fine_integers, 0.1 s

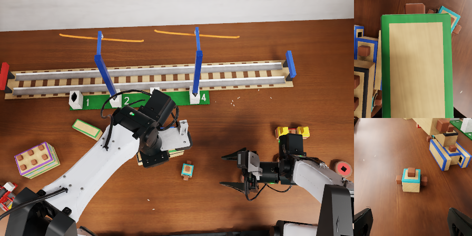R 195 -118 77, 15 93 -35, 99 -16 -1, 70. L 243 64 118, 2 -16 -99, -97 -23 2, 31. Camera 29 22 899, 37 -1 -93, -4 -100 0
19456,-11814,7707,-16079,-13584,-11135,6997,24264,6421,11784,23707,-18646,1736,3149

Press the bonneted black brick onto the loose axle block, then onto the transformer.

19477,-11809,7711,-16084,-13596,-11138,7068,22877,3081,11032,20767,-21045,2062,0
